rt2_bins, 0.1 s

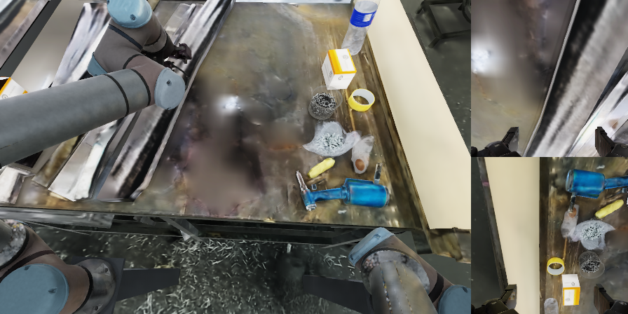R 373 -496 436, 49 -2 -87, 0 100 -2, 88. L 685 253 228, 51 3 -86, -5 100 1, 87. Camera 74 1 760, 44 4 -90, 4 -100 -2

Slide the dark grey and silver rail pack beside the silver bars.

0 128 128 128 128 128 128 0 128 128 128 128 128 128 1
